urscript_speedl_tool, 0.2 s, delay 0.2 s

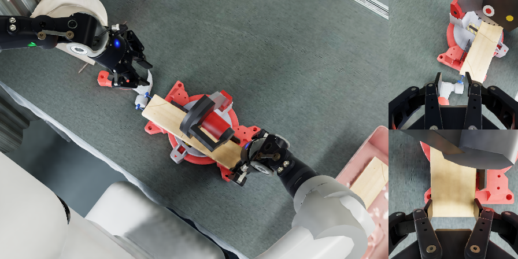R 113 1041 237, -21 97 14, 52 -1 85, 61. L -115 942 424, 52 85 -7, -13 0 -99, 42. Camera 1102, 0 96 29, 100 0 0

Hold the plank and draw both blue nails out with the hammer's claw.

speedl(in_tool([0.001, -0.002, -0.003, 0.02, 0.11, 0.02]), a=5) # right
rq_move(198) # right
speedl(in_tool([-0.134, -0.026, 0.042, -0.04, -0.11, 0.04]), a=5) # left
rq_move(94) # left
